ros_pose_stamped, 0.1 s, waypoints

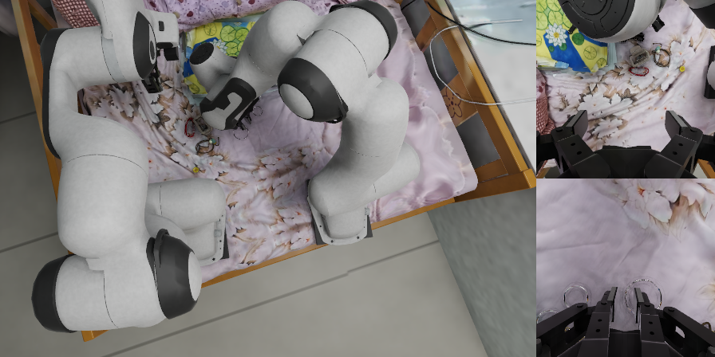R 270 31 47, -27 -23 -94, -68 73 2, 19. L 335 220 339, -1 2 -100, -100 3 1, 85. Camera -102 9 1214, 15 -2 -99, -14 -99 0
right_pose: {position: {x: 0.2695, y: 0.0315, z: 0.0472}, orientation: {x: 0.362, y: -0.915, z: 0.057, w: 0.171}}
right_gripper: {position: 0.0193}
left_pose: {position: {x: 0.3348, y: 0.2196, z: 0.3387}, orientation: {x: -0.697, y: 0.717, z: 0.010, w: 0.004}}
left_gripper: {position: 0.0849}

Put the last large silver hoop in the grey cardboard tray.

right_pose: {position: {x: 0.2666, y: 0.0288, z: 0.0436}, orientation: {x: 0.351, y: -0.920, z: 0.064, w: 0.163}}
right_gripper: {position: 0.0191}
